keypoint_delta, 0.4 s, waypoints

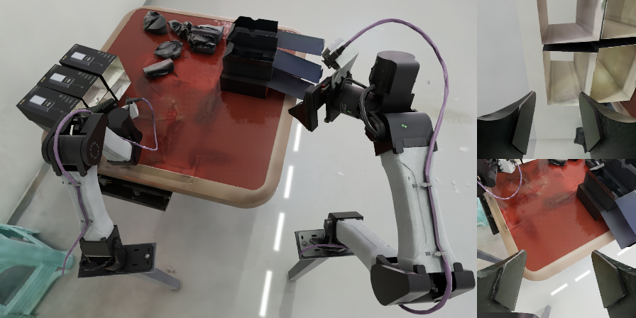R 145 508 435, -69 32 65, 69 1 72, 87. L -505 734 563, -80 2 60, -1 100 -4, 56. Camera 861, -1 88 48, 100 2 0

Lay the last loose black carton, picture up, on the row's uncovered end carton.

R499501501501499499501499499 L540444480495494497495494490
